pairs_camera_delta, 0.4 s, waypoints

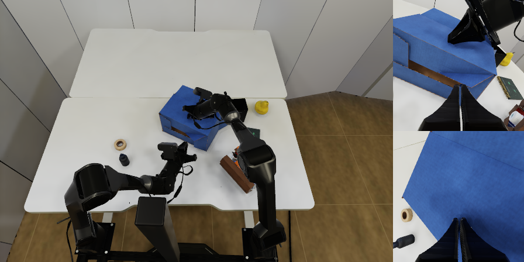R -28 -66 1042, -54 17 83, 84 20 50, 0. L -47 57 969, 31 -59 75, 92 1 -38, 0. Camera 997, 3 -54 -84

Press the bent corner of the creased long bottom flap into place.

R: position x=+8 y=+21 z=+21 rotation rx=-4.1 ry=+2.0 rz=-0.7 | L: position x=+20 y=-23 z=+18 rotation rx=+0.3 ry=-0.5 rz=-0.7
